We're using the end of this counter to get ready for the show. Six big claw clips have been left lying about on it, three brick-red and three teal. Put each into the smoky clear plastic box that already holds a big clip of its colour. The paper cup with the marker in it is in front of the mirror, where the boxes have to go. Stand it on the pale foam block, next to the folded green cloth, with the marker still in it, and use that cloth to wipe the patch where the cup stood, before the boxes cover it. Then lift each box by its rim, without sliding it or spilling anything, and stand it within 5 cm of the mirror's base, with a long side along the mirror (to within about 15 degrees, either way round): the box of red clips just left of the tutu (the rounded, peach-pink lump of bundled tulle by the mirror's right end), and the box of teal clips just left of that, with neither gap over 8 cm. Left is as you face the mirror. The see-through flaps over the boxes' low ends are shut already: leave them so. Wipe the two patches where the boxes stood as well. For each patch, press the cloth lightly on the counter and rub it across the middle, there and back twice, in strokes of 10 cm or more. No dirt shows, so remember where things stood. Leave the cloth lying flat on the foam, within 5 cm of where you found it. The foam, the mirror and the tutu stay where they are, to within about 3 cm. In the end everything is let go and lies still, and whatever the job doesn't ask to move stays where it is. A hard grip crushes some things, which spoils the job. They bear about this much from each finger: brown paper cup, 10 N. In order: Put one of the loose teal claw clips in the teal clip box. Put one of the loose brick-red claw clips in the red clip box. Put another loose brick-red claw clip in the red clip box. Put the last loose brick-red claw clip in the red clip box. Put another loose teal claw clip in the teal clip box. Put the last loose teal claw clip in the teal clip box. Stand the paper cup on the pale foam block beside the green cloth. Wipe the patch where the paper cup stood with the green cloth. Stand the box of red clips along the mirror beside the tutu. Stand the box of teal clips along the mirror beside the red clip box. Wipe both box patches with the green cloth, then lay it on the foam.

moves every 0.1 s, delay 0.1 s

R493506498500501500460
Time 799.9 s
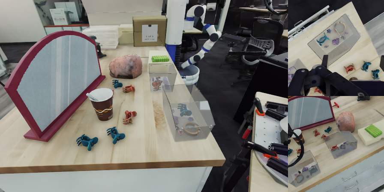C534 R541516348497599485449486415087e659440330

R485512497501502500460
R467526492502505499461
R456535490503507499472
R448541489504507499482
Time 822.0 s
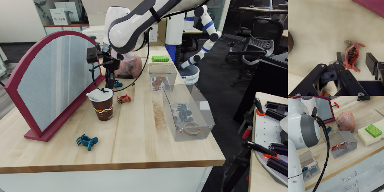C534 R454592396474596492471500596044e576485366

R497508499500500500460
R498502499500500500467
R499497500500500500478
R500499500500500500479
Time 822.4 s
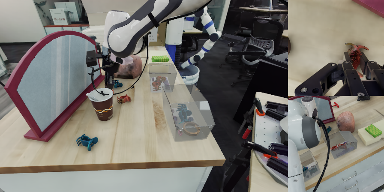C534 R453594395473596492471500596021e575486366

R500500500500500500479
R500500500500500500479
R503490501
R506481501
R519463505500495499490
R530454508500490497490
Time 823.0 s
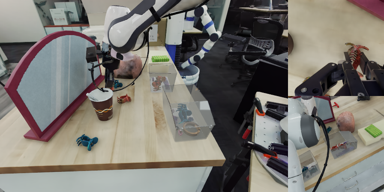C534 R455589396473596492470499595021e577482366

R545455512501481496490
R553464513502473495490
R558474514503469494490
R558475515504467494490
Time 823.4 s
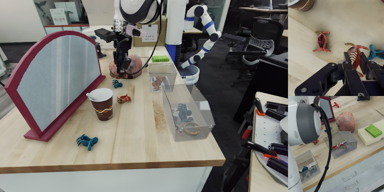C534 R477570403485598488437500577021e591465367

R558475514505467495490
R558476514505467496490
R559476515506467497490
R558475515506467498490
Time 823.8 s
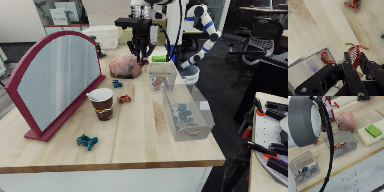C534 R501559410497600492407501537021e605453365

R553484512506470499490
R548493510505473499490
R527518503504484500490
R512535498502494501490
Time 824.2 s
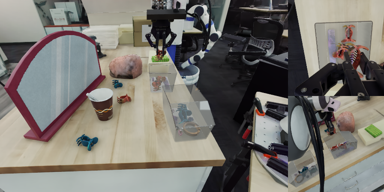C534 R519555414501600498400501503021e615446361

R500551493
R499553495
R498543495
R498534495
